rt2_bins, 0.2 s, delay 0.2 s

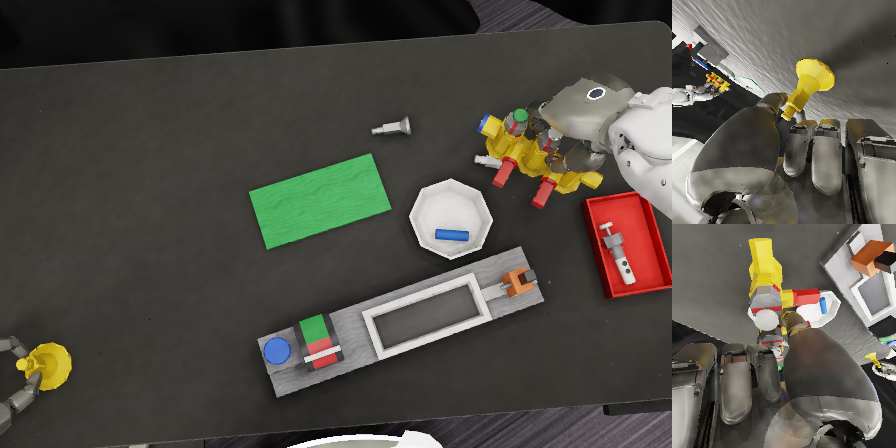R 534 -313 128, -1 0 -100, -99 -15 1, 30, tips -50 -79 199, -47 -117 198, -28 -76 99, -8 -78 92, 10 -84 81. L 311 418 62, 33 -56 -76, 86 51 -1, 27, tips -44 81 199, -41 116 199, -19 77 101, 2 79 94, 19 86 84. Camera 241 7 956, 25 -2 -97, -10 -100 0

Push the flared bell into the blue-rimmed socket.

0 128 128 128 128 128 128 255 128 128 128 128 128 128 128 128 128 128 128 128 128 128 128 129 128 128 128 128 128 177 128 128 128 128 128 128 128 128 128 128 128 128 128 128 128
